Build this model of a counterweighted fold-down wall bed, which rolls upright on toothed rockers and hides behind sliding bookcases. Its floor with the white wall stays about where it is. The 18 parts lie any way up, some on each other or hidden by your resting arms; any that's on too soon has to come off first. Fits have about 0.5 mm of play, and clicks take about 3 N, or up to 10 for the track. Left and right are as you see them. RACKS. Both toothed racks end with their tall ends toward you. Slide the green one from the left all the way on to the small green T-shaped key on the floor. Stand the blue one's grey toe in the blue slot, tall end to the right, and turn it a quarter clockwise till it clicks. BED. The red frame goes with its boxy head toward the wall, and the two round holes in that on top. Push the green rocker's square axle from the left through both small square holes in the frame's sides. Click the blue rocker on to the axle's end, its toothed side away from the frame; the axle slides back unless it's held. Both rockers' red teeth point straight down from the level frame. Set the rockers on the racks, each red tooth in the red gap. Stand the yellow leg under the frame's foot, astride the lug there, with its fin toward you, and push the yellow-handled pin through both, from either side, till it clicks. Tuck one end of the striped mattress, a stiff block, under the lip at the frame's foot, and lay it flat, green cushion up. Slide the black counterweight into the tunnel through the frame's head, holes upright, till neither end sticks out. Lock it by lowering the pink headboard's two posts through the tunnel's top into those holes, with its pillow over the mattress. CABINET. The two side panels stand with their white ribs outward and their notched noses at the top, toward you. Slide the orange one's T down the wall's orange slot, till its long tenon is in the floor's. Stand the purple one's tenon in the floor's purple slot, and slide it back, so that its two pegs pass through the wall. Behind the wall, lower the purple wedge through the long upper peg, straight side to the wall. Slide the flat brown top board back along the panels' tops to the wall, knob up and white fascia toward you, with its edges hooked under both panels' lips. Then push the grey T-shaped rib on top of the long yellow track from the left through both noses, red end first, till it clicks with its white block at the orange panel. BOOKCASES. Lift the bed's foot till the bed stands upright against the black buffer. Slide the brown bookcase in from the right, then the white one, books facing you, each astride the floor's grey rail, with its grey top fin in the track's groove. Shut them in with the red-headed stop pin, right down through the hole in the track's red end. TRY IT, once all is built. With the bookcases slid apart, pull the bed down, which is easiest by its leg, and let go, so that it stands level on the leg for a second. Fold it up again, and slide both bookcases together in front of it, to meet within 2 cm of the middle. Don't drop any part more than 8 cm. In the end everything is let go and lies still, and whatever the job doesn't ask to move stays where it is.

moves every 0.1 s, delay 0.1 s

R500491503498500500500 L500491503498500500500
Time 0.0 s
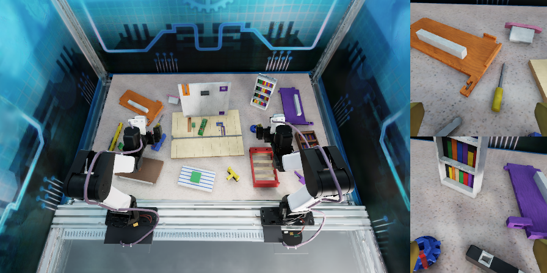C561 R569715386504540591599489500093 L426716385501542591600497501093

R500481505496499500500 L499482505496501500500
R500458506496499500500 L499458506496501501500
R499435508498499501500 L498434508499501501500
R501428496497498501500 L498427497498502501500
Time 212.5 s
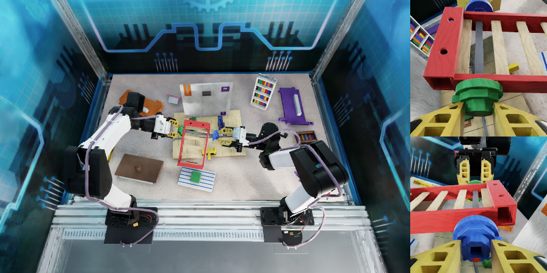C561 R506689356402500518517462591021 L469689364588547505485538409021

R490499501
R491500501
R490500500500500500490
R490499498
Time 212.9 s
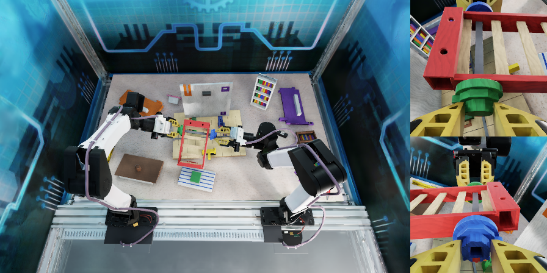C561 R503688357402500518517462591021 L469689364589546505485538409021

R491498496500497500490
R491498494500497500490
R493498495
R494499495
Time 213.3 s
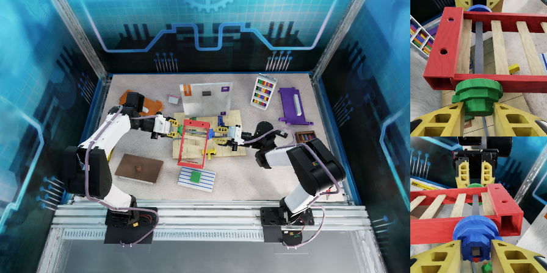C561 R502688357402500518516462591021 L469689364589546505486538409021

R494499495
R494499495
R494499494
R494499494
R495499495
R495498495
R496498495
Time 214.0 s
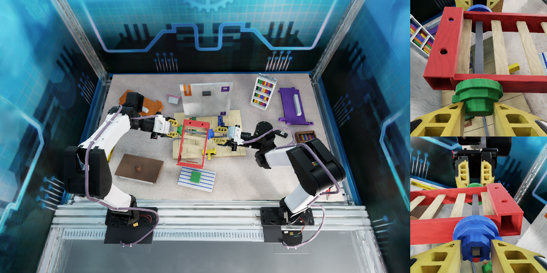C561 R501688357402500518517462591021 L468689364589546505486538409021

R496498495
R496498495501497501490
R496498495501497501490
R496498495
R496497495501497501490
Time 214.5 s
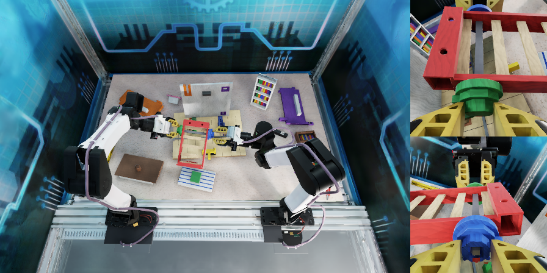C561 R501688357402501518517463591021 L468689364588547506486538409021

R497496495501497501490 L502499499
R497496495501497501490 L502499499
R498498497501498500490 L502499499
R499499499500500500490 L502499499
R499499499500499500514 L502499499
R499499499500499500512 L502499499
R499499499500499500510 L502499499
R502501499 L502498499
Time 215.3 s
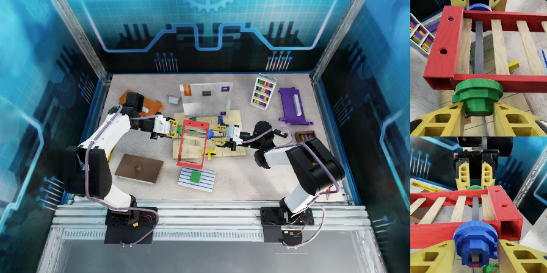C561 R500688357402501517516462591032 L468690364588548506485538409021

R502501499 L502498499
R502501499 L502498499
R502501499 L502498499
R501501499 L502498499
R501501499 L502498499
L502498499
R501501499 L502498499
L502498499
L502498499
L502498499
L501498499
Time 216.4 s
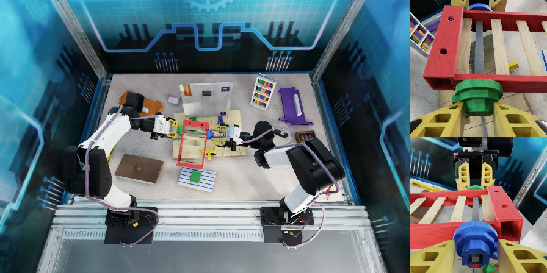C561 R501688357401501517516462591032 L468690364588548506486537408021

L501498499
L501498500
L501498499
L501498500
R507501498 L505506510492496500490
R514502496 L508513521483492501490
R525502493 L514529539472486501490
R532500490 L516540555466481503490
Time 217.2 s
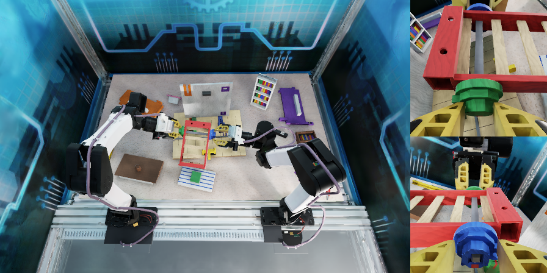C561 R503689357402501518516464592032 L471693365588548502488526404021

R539499491503500500500 L514543563472481504490
R546502497503503499500 L511540565481483504490
R537500517511512494540 L506530554493487504490
R527498536519519490540 L503523544500491504490
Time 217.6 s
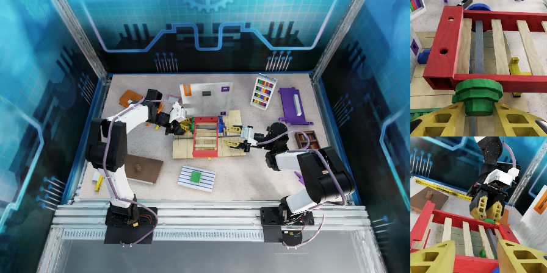C561 R515687356402500519518460590041 L479707378588548496499493400022

R520500547522524484540 L497513531504494504490
R520502558523528479522 L493507526506495504490
R520519556515529475512 L490504523506495505490
R520536552507528472500 L489504521506495505490
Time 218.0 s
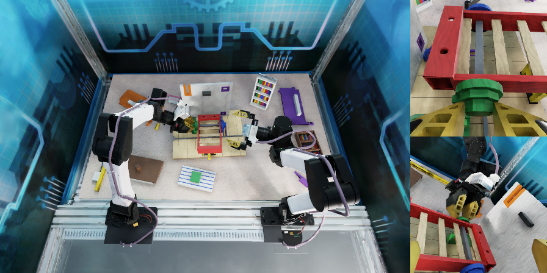C561 R518684366407506535524439575091 L481711382588548496501490401021

R519558541496524468500 L489504520505495505490
R519572532490521466500 L489505520505496505490
R516567521488515470500 L489505518505496504490
R515558513488511476500 L491505512503497503490
